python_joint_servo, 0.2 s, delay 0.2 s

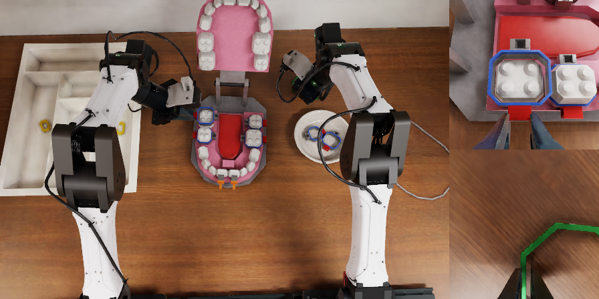R joints 2 147 125 -56 -11 -43, 544 -201 14, 20 20 -96, 72 -70 0, 8. L joints -6 135 111 -63 41 88, 450 95 78, -4 -67 -74, -100 7 0, 16. Camera 32 30 906, 36 -2 -93, -3 -100 1
right.servo_j([0.028, 2.567, 2.189, -0.970, -0.199, -0.756])
right.gripper.move(0.008)
left.servo_j([-0.111, 2.350, 1.931, -1.103, 0.719, 1.537])
left.gripper.move(0.016)

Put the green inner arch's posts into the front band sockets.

right.servo_j([0.029, 2.574, 2.196, -0.980, -0.201, -0.764])
right.gripper.move(0.000)
left.gripper.move(0.001)
